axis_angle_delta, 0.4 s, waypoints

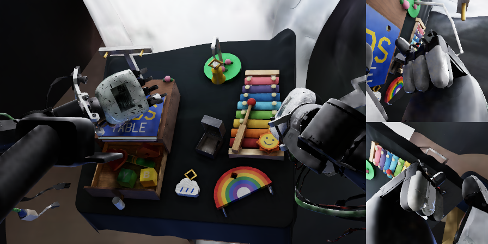R 320 -266 127, -16 -39 -91, -82 -46 34, 32, tips 12 96 75, 12 39 80, 17 73 10, 36 72 1, 51 71 -11. L 457 111 101, 15 -23 -96, 47 -84 28, 36, tips 39 -101 74, 37 -39 77, 22 -73 14, 35 -72 0, 48 -70 -14. Camera -5 -194 724, 53 26 -80, 14 -97 -22

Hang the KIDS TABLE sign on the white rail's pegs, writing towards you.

right position: 0.0 0.0 0.0; gripper: 3.7; thumb: 0.0 0.0 0.0; index: 0.0 0.1 0.0
left position: -0.3 2.6 -0.5; rotation: 0.39 0.92 0.03 1.5; gripper: 3.2; thumb: 0.0 0.1 0.0; index: 0.0 0.0 0.0
